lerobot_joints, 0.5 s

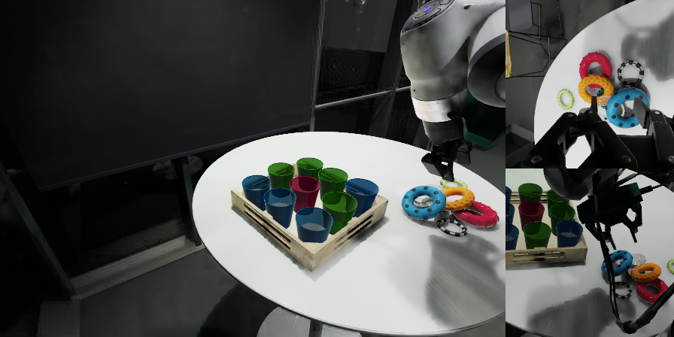R joints -1 10 8 -128 -35 118 33, 481 -50 162, -16 -49 -86, 1 87 -50, 50. Camera 286 563 448, 76 -42 -49, -51 -86 -4
{"j1.pos": -1.5, "j2.pos": 10.4, "j3.pos": 8.1, "j4.pos": -128.5, "j5.pos": -35.1, "j6.pos": 118.0, "j7.pos": 32.9, "grip.pos": 57}

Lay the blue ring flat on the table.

{"j1.pos": 1.1, "j2.pos": 22.0, "j3.pos": 7.2, "j4.pos": -119.3, "j5.pos": -41.8, "j6.pos": 115.4, "j7.pos": 43.0, "grip.pos": 58}
